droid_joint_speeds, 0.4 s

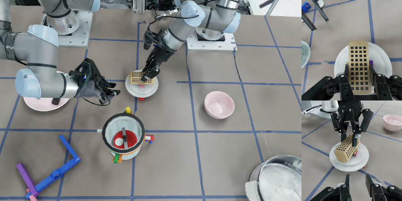R joints 88 -71 111 -99 -49 -135, 429 -80 111, -37 67 -64, 87 49 1, 33. L joints -104 -96 -145 -7 64 -285, 345 31 85, 23 -50 -83, -96 0 -26, 39. Camera 876 14 801, -50 5 -86, 1 100 5

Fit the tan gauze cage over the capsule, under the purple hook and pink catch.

[0.00, 0.00, 0.00, 0.00, 0.00, 0.00, 0.63, 0.01, 0.02, 0.06, -0.18, -0.03, 0.00, 1.00]
